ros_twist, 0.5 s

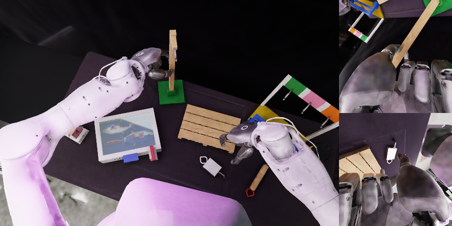R 410 -138 113, -35 -3 -94, -77 -57 30, 62, tips -60 -58 199, -56 -132 199, -27 -77 97, -7 -80 91, 11 -88 81. L 620 152 234, 26 -59 -76, 91 42 -1, 15, tips -46 82 191, -45 107 191, -27 77 97, -6 80 92, 12 87 83. Camera 179 28 1032, 32 10 -94, 28 -96 0

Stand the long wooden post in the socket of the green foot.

right_twist: {linear: {x: 0.000, y: 0.000, z: 0.000}, angular: {x: 0.00, y: 0.00, z: 0.00}}
right_gripper: {position: 0.064}
right_thumb: {thumb_x: 0.000, thumb_y: 0.000, thumb_z: 0.000}
right_index: {index_x: 0.000, index_y: 0.000, index_z: 0.000}
right_middle: {middle_x: 0.000, middle_y: 0.000, middle_z: 0.000}
right_ring: {ring_x: 0.000, ring_y: 0.000, ring_z: 0.000}
right_little: {little_x: 0.000, little_y: 0.000, little_z: 0.000}
left_twist: {linear: {x: 0.000, y: 0.001, z: -0.023}, angular: {x: 0.00, y: 0.00, z: 0.00}}
left_gripper: {position: 0.000}
left_thumb: {thumb_x: 0.000, thumb_y: 0.000, thumb_z: 0.000}
left_index: {index_x: 0.000, index_y: 0.000, index_z: 0.000}
left_middle: {middle_x: 0.000, middle_y: 0.000, middle_z: 0.000}
left_ring: {ring_x: 0.000, ring_y: 0.000, ring_z: 0.000}
left_little: {little_x: 0.000, little_y: 0.000, little_z: 0.000}
